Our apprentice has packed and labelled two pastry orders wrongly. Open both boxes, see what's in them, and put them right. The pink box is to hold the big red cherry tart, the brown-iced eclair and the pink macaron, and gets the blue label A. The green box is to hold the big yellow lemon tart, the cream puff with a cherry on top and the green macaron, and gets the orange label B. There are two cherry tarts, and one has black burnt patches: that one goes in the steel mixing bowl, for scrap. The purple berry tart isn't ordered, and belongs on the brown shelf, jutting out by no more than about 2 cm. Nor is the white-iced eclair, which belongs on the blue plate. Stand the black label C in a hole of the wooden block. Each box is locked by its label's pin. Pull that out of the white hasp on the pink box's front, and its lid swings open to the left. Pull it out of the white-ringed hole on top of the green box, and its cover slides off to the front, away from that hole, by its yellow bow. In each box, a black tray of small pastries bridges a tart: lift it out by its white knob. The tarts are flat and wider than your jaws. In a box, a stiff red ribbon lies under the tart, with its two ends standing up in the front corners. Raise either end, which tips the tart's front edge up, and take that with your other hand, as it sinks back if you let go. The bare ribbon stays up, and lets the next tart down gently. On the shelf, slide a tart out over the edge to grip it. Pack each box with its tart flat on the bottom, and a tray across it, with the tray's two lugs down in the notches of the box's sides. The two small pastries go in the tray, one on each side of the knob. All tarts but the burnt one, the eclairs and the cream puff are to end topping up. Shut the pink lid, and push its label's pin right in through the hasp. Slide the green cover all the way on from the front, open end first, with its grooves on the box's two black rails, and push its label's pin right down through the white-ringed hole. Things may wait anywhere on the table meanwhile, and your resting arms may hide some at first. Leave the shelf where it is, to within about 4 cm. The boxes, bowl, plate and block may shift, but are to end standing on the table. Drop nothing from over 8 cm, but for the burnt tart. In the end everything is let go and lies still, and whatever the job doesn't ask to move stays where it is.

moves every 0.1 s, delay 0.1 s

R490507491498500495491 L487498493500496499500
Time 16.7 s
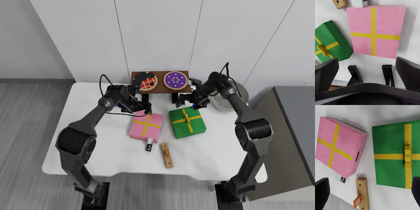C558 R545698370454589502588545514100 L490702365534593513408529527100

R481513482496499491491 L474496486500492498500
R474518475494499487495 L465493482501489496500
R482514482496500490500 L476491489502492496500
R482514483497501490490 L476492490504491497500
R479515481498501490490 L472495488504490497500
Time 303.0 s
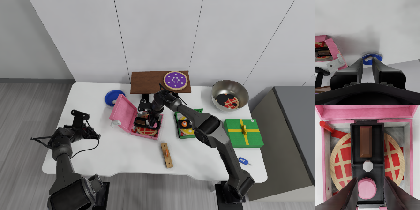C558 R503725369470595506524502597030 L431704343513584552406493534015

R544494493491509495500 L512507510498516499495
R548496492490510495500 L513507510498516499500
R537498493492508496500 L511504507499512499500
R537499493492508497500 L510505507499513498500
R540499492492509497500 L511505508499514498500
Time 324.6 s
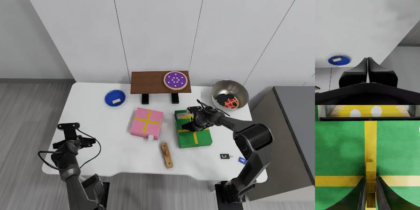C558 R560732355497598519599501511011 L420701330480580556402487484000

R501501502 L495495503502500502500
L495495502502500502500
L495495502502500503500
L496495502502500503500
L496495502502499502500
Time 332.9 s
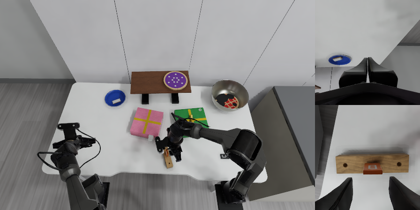C558 R525726324482598494477502597043 L420701330481580557402487484000

R497496501 L496495502502499502500
R497496501 L495495502502499502500
R497496501 L495495502502500503500
R497496501 L495495502502500503500
R497496501 L495495502502500503500
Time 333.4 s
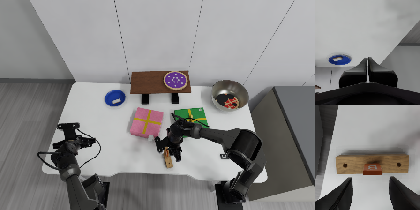C558 R525726324482598494477502597043 L420701330481580557402488484000

R498496501 L495495502502499503500
R498496501 L496495502502499502500
R499498500 L495495502502499502500
L495495502501499503500
L495495502501500503500
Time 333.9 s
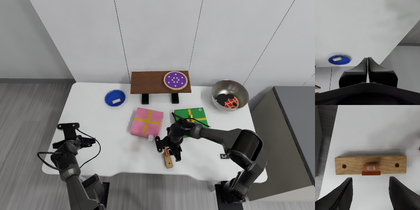C558 R525725325481598495477501597043 L420701330481580556402488484000

R498508499 L495495502502499503500
R497515499500500500500 L495495502502500503500
R496518498 L495495503502500503500
R497519498 L495495502502500503500
R497517498 L495495502502500503500
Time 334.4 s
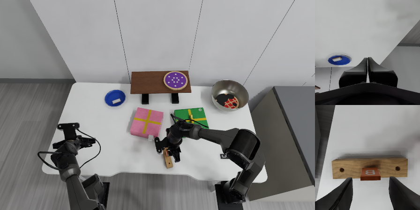C558 R524729325480598495477500597043 L420701330481580556402488484000

R498514498 L495495502502500503500
R498513498 L496495503502500502500
R499512498 L496495502502499502500
R499512498 L495495502502499502500
R500510498 L495495502502499503500
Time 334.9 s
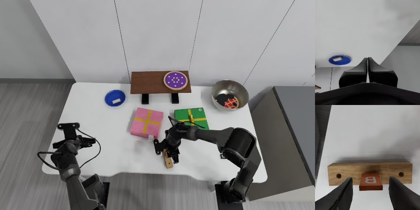C558 R523733324480598495477500597043 L420701330481580556402488484000

R499505499 L495495502502500503500
R499501499500499499500 L495495502502499503500
L495495502502500503500
L495495502502499503500
R500501500500500500460 L495495502502500503500
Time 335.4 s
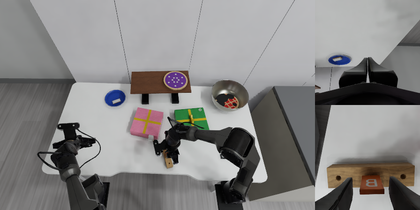C558 R523734324480598495477500597036 L420701330481580556402488484000

R500501500500500500460 L495495502502499503500
R500501500500500499473 L495495502501500503500
R500501500500500499476 L495495502502500503500
R500501500500500500476 L495495502502500503500
R500501500500500500476 L495495502502500503500
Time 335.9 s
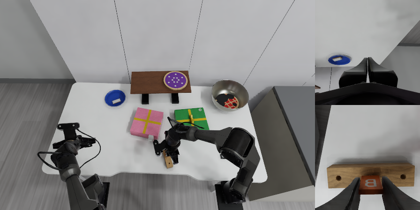C558 R523734324480598495477500597025 L420701330481580556402488484000

L495495502502500503500
L495495502502499503500
L495495502502499503500
L495495502502499502500
L495495502502500503500
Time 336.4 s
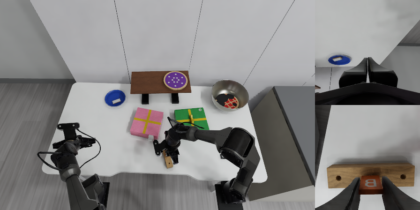C558 R523734324480598495477500597025 L420701330481580556402488484000

L495495502502500503500
L495495502502500503500
L495495502502499503500
L496495502502499503500
L495495502502499502500
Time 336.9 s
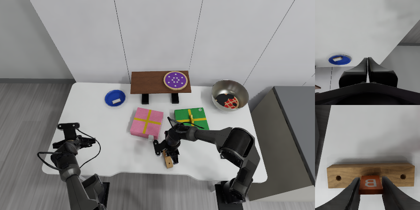C558 R522734324480598495477500597025 L420701330481580556402488484000

L495495502502500503500
L495495502502500503500
L495495502502500503500
R500493501 L495495502502499503500
R500486502501500499490 L495495502502499503500
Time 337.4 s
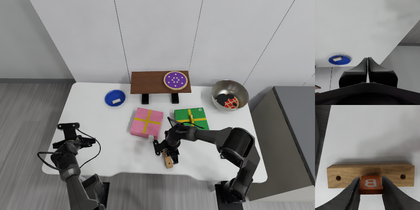C558 R522734324480598495477500597025 L420701330481580557402488484000

R500482501 L495495502502499503500
R500479501 L495495502502500503500
R500476500 L495495502502500503500
R501473500 L495495502502500503500
R500481499 L496495502502500503500
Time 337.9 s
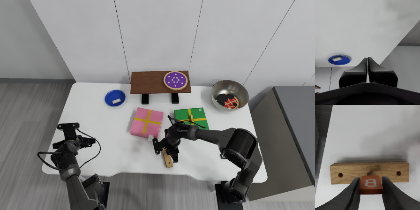C558 R522728325480598497477499597025 L420701330481580556402488484000

R500490497499499501490 L496495502502500503500
R500495497 L495495502502500503500
R501496498 L495495502502499503500
R501496498 L495495502502499503500
R501496498 L495495502502499503500
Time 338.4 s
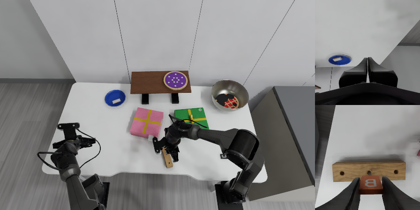C558 R522727325480598497477499597025 L420701330481580556402488484000

R501496498 L495495502502500503500
R501496498 L495495502502500503500
R501496498 L495495502502500503500
R501497498 L495495502502500503500
R501498498 L496495502502500503500
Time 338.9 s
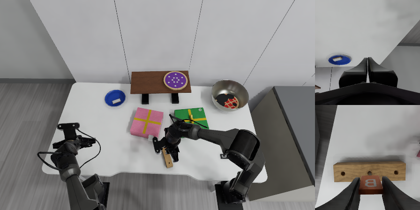C558 R522726324479598496476499597025 L420701330481580557402488484000

L496495502502500503500
L495495502502499503500
L495495502502499503500
L495495502502499503500
R508494511500506498490 L495495502502500503500
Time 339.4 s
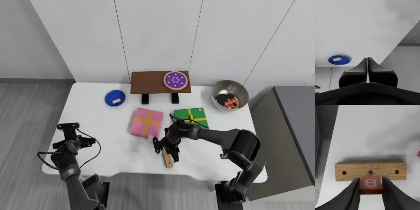C558 R522725324480598496476500597025 L420701330481580556402488483000

R516488523500513497490 L495495502502500503500
R520485530500516497490 L495495502501500503500
R523483534501518497490 L495495502502500503500
R524483535502519497490 L495495502502500503500
R522486531502517498490 L495495502502500503500
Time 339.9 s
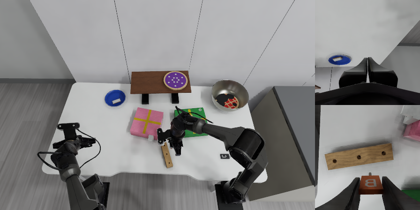C558 R529721333482598498496501600025 L420701330481580557402488484000

R523486532502518498490 L495495502502499503500
R524485534502519498490 L495495502502499503500
R522486531502517498490 L495495502502499503500
R523489532502518498490 L495495502502499503500
R526491534501519498490 L495495502502500503500
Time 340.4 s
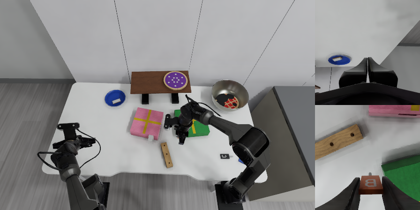C558 R538716344485599503520500598025 L420701330481580556402488483000

R522493528501516498490 L495495502502500503500
R523494529501517498490 L495495502502500503500
R524494531502518498490 L495495502502500503500
R521495528502516498490 L495495502502500503500
R523494530502517498490 L495495502502500503500
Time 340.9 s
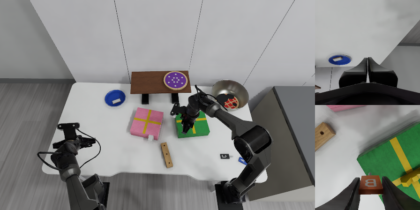C558 R547711355487599508543498590025 L420701330481580557402488484000

R525494533502519499490 L496495502502499502500
R520496527502515499490 L496495502502499502500
R521497529502517500490 L495495502502499503500
R524498532502519500490 L495495502502499503500
R520499527501515500490 L495495502502499503500
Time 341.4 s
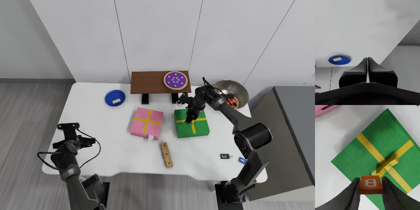C558 R555709367488598514565497576025 L420701330481580556402488484000

R522501529501516500490 L495495502502500503500
R524503532501519501490 L495495502502500503500
R519504526501516501490 L495495502501500503500
R521506527501517501490 L495495502502500503500
R522508529501518501490 L495495502502499503500
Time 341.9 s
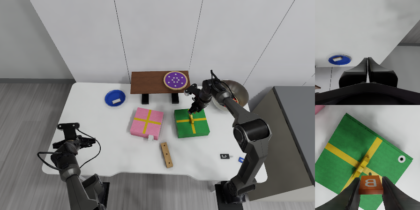C558 R562709375490598516578498562025 L420701330481580557402488484000

R520507526501516501490 L495495502502500503500
R519509524500514501490 L495495502502500503500
R517509522501513501490 L495495502501500503500
R515509521501512502490 L495495502502499503500
R513508518501511502490 L495495502502499503500
